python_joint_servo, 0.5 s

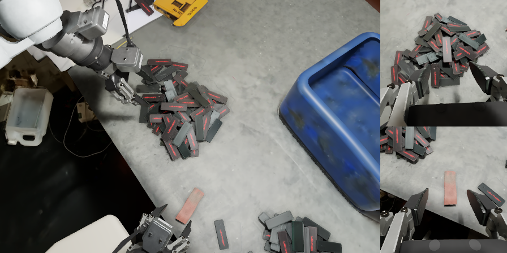R joints 3 66 -52 96 104 -24 60, 608 65 71, 67 22 -71, 31 -95 0, 62. L joints -18 -50 42 -43 -28 39 62, 729 314 121, 35 -36 -87, -70 -71 1, 59. Camera 592 -1 763, 23 27 -93, 76 -65 0
right.servo_j([0.057, 1.147, -0.915, 1.680, 1.806, -0.411, 1.053])
right.gripper.move(0.062)
left.servo_j([-0.315, -0.880, 0.730, -0.757, -0.487, 0.686, 1.089])
left.gripper.move(0.059)

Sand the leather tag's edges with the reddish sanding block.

right.servo_j([0.058, 1.145, -0.914, 1.680, 1.808, -0.412, 1.052])
right.gripper.move(0.063)
left.servo_j([-0.314, -0.881, 0.731, -0.757, -0.487, 0.686, 1.089])
left.gripper.move(0.060)
